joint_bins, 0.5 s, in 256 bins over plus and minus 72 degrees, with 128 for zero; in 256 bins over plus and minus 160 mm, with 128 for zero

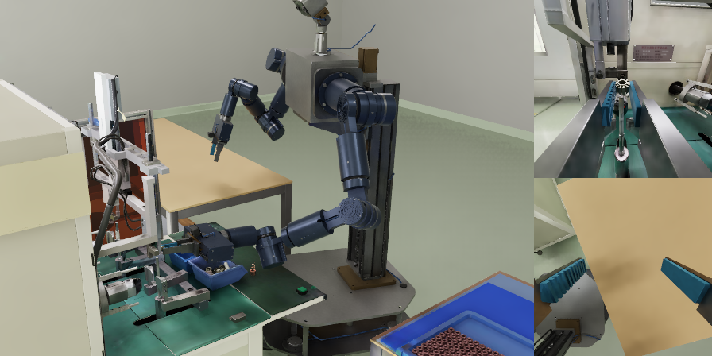R joints 109 -65 58 130 25 -115 -134, 380 -422 121, 31 2 -95, 0 -100 -2, 92. L joints -94 -54 136 -79 86 60 -131, 680 548 192, 95 29 10, 29 -96 1, 16. Torso joints 540. Base. Camera 792 2011 917, -24 -91 -34, -97 25 0

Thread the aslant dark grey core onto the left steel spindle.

128 128 128 128 128 128 128 254 127 127 128 132 128 127 125 34 128 128 128 128
